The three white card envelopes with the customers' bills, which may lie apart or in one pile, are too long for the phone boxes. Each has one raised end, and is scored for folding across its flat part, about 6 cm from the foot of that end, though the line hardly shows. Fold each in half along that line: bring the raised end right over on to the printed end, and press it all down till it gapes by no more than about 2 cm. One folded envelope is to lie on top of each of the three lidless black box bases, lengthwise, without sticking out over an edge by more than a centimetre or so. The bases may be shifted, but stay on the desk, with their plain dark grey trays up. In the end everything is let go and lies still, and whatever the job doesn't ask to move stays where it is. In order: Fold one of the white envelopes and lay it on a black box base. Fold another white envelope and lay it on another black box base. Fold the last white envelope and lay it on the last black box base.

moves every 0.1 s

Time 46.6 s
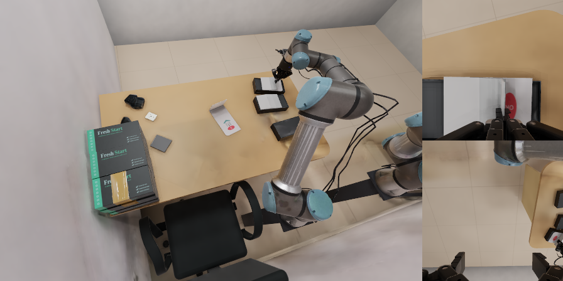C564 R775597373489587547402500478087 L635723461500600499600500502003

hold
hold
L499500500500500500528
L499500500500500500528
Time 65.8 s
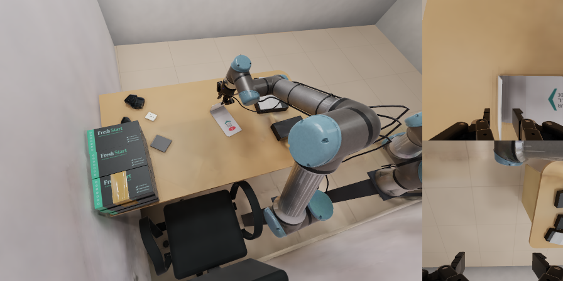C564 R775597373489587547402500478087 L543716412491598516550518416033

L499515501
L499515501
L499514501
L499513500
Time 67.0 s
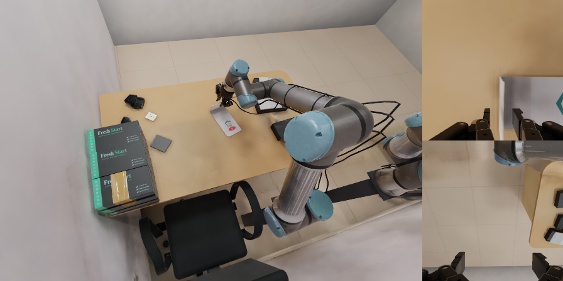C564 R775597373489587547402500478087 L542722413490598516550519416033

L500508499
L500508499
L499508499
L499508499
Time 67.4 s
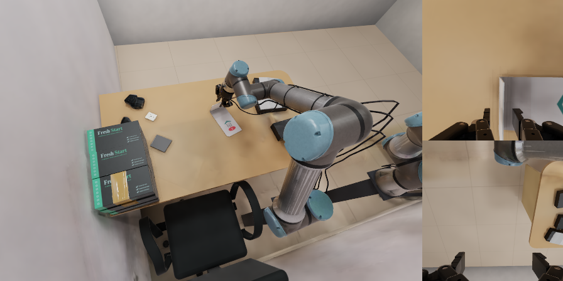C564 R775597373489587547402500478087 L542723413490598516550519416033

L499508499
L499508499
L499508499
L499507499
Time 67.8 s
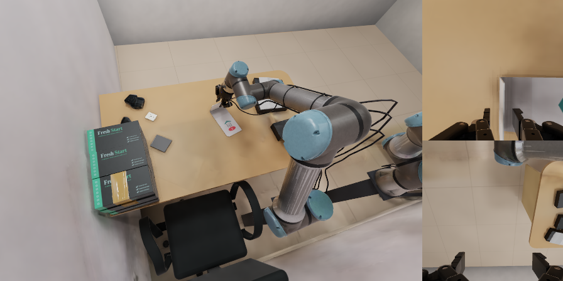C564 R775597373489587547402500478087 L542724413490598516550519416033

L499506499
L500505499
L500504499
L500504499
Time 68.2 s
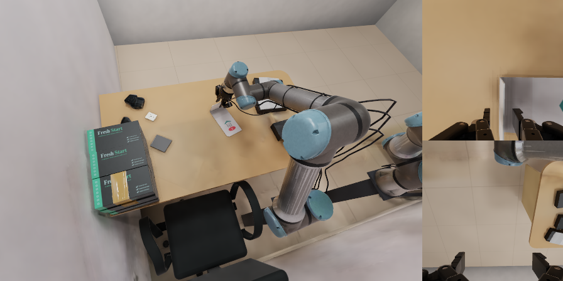C564 R775597373489587547402500478087 L542725413490598516550519416033

L500503499
L500502499
hold
hold
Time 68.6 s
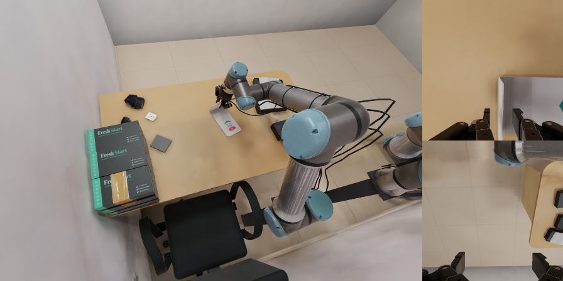C564 R775597373489587547402500478087 L542726413490598515550518416033

hold
L500499500500500500468
L500499500500500500468
L500499500500500500468
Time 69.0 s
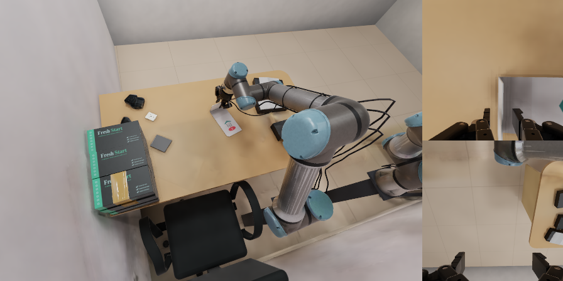C564 R775597373489587547402500478087 L542726413490598515550518416025

hold
L500499500500500500482
hold
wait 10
L503479496
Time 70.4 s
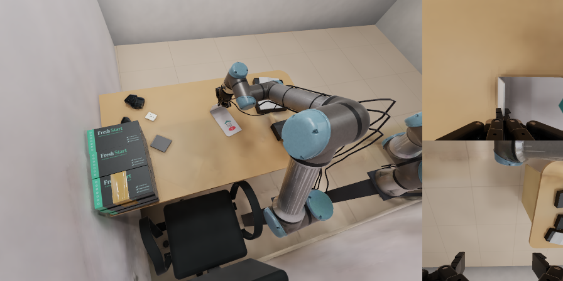C564 R775597373489587547402500478087 L542726413490598515550518416003

L506458491
L510440484
L514428479
L518423473499500499498
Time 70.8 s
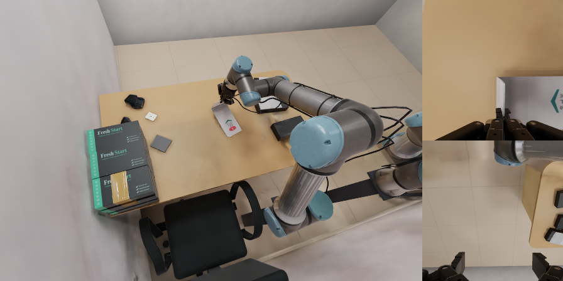C564 R775597373489587547402500478087 L544713410490598515551518416003

L521422468
L524424463496500497498
L527426459493500495498
L526424461491500494498
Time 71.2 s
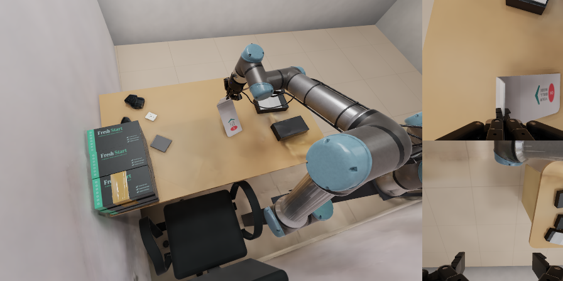C564 R775597373489587547402500478087 L549695401492599513551515415003

L524422464489500493498
L521419469489500493498
L519417472489500493498
L514436480492501495498
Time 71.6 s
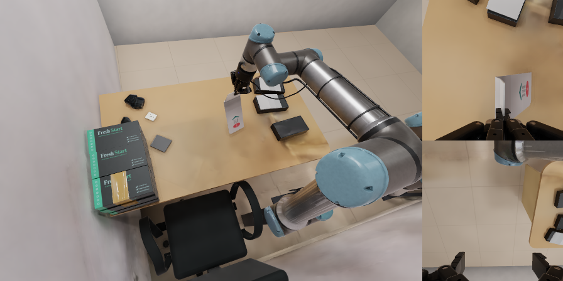C564 R775597373489587547402500478087 L553676393498600504552504415003

L510456486495501496498
L506475492497501498498
L504488496
L502495498
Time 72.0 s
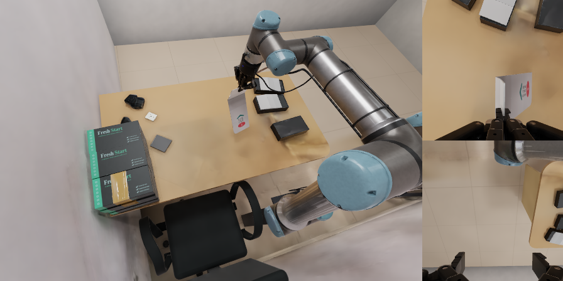C564 R775597373489587547402500478087 L555667391500600500551500414003

L502498499
hold
hold
hold
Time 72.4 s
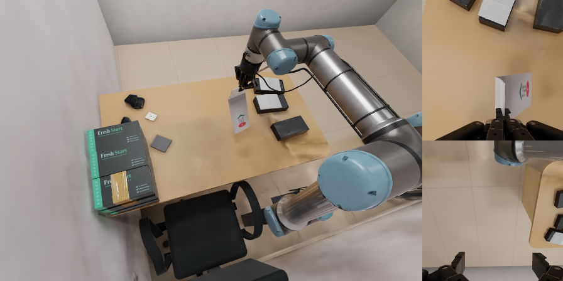C564 R775597373489587547402500478087 L555667390500600500551500414003

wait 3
L502501501500501500498
L511501503501506499498
L524500506503513498498
L540500510505521496498
L557499512506530495498
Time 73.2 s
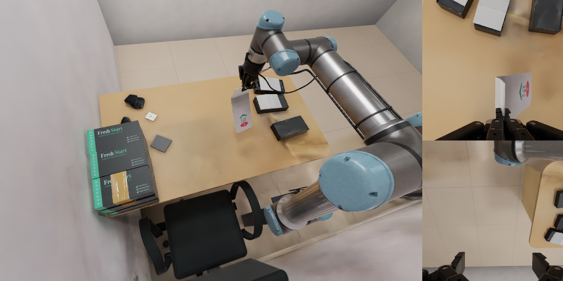C564 R775597373489587547402500478087 L561667392502600502543501410003

L572499513508539494498
L586499512510546494498
L597499510512553493498
L605499505514558493498
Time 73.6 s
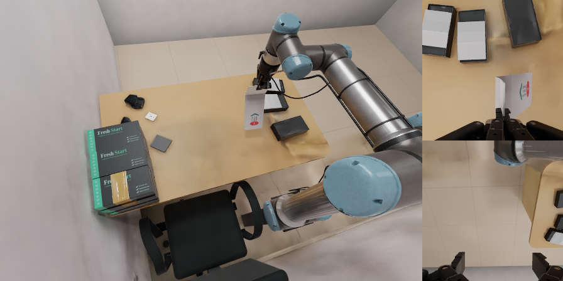C564 R775597373489587547402500478087 L580667394509599508508507401003

L611499500516561493498
L613499494517563493498
L613499488518563493498
L609499482518562494498
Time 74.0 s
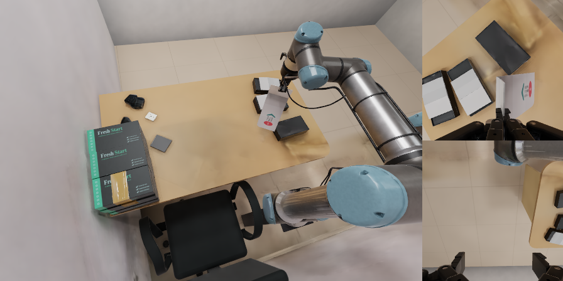C564 R775597373489587547402500478087 L607667393521597513459521411003

L603499478519559494498
L594499475518555494498
L583499474517550495498
L571499474515543495498
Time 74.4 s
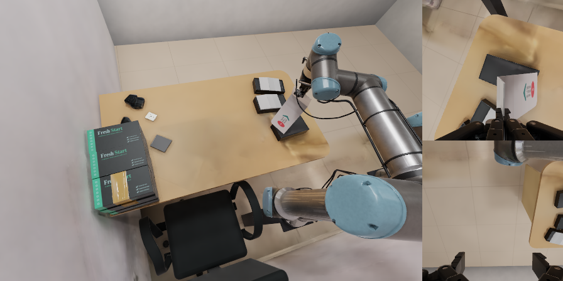C564 R775597373489587547402500478087 L630666387533593515425535444003

L557500477513535496498
L541500482509526497498
L526500488506516498498
L514500493503509499498
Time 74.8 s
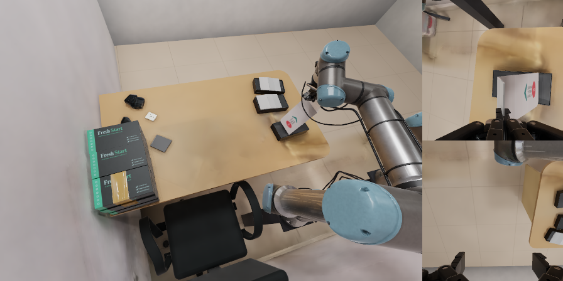C564 R775597373489587547402500478087 L641666382539591514416542466003

L507500497502505499498
L503500499
hold
hold
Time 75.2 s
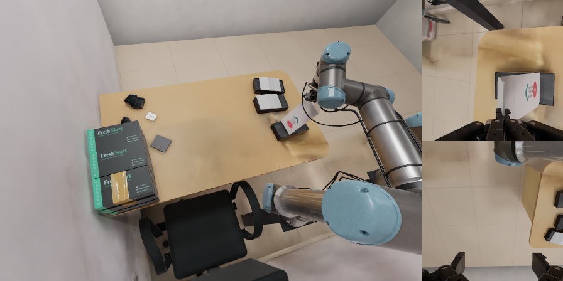C564 R775597373489587547402500478087 L643666382540591514415543470003

hold
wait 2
L500506500
L500512500
L500518500
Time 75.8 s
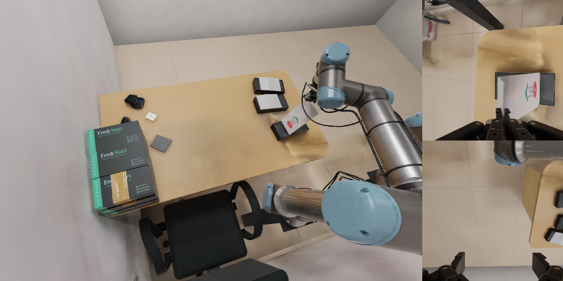C564 R775597373489587547402500478087 L643667382540590514415543470003

L500521501
L495520499
L490518497
L485515495
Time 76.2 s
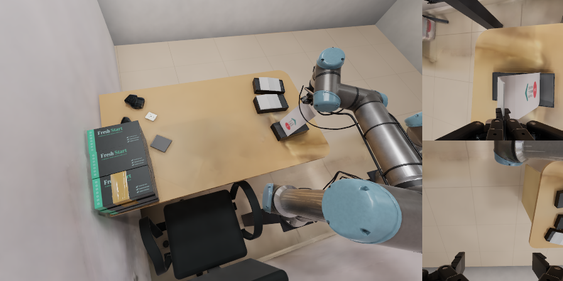C564 R775597373489587547402500478087 L642672381540590514415543470003

L482514493
L485510494
L485511494
L485511494499500501498
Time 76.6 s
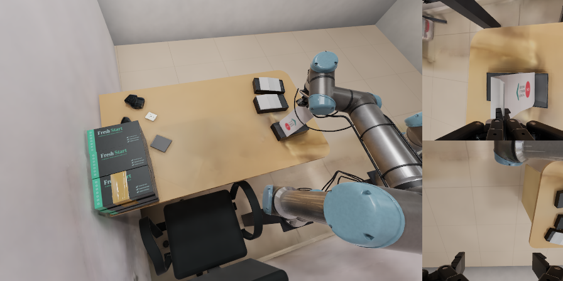C564 R775597373489587547402500478087 L638675380540590514415543470003

L483512493
L482513493499500502498
L482514493
L482516493499500503498
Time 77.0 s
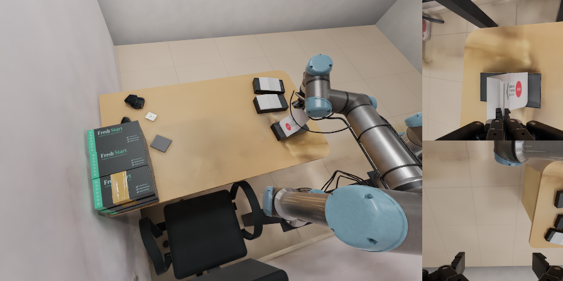C564 R775597373489587547402500478087 L634678379539591514414542470003

L484518493499500503498
L485519494499500503498
L485520495499500503498
L488518496499500503498
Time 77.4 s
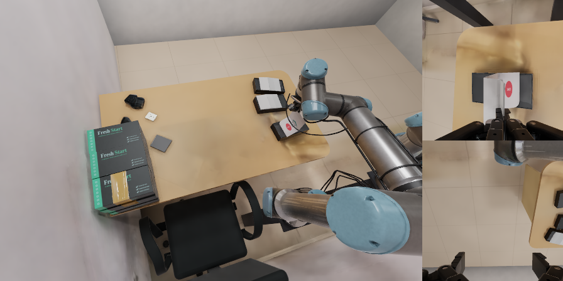C564 R775597373489587547402500478087 L630682377537592513413539470003

L490520496498500504498
L492521497498500504498
L493523497498500505498
L494524498498500505498
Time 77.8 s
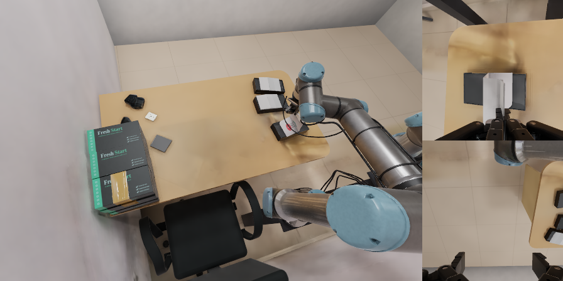C564 R775597373489587547402500478087 L628686377534593512412536469003

L495522498498500505498
L497523499498500505498
L500523500498500505498
L502524501498500505498
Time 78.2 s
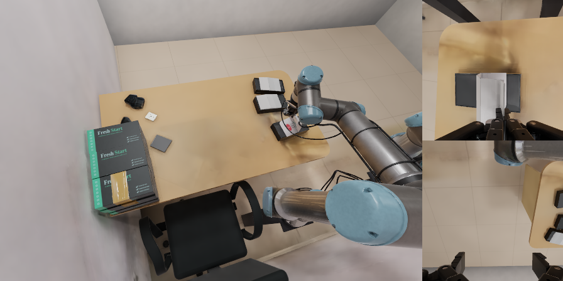C564 R775597373489587547402500478087 L627692376530595511411532469003

L503525501497500506498
L504525501497500506498
L503520501498500505498
L505519502498500505498
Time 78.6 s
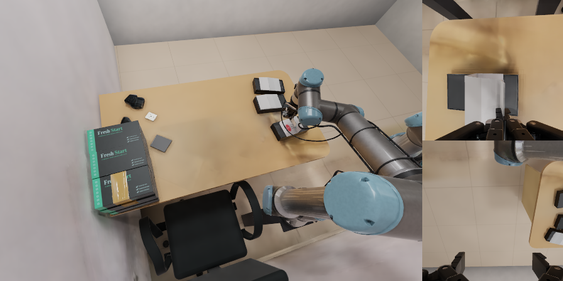C564 R775597373489587547402500478087 L628697376526596509409527468003

L507519503498500505498
L509520503498500505498
L511521504498500505498
L511522504498500505498
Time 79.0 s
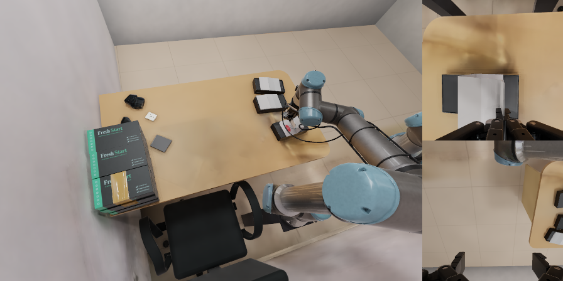C564 R775597373489587547402500478087 L630702377522597508408523468003

L511521504498499505498
L512519505498499505498
L514518505498500505498
L516517506498500505498
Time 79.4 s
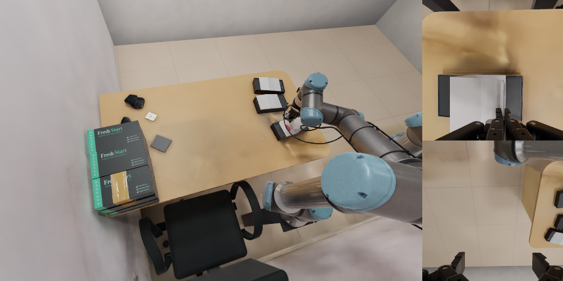C564 R775597373489587547402500478087 L633706378518598506407519467003

L517516506498500505498
L518516507498500505498
L518516507498500505498
L515513506498500505498
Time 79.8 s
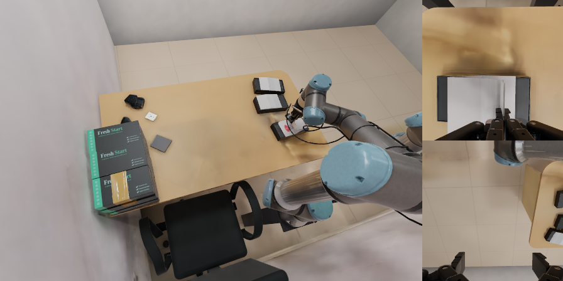C564 R775597373489587547402500478087 L637710380514599505407515467003

L515514506498500505498
L515514506498500505498
L515515506498500506498
L514515506498500506498
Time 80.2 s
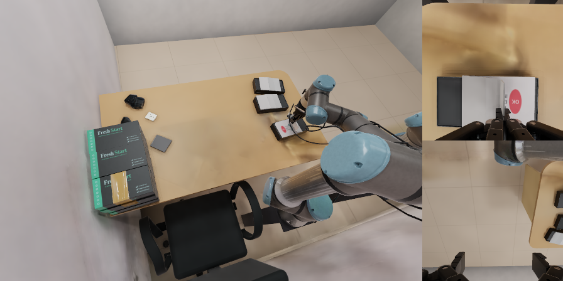C564 R775597373489587547402500478087 L640714381510599503406510467003

L514514506498500506498
L512512505498500505498
L509512504498500504498
L506513502498500504498
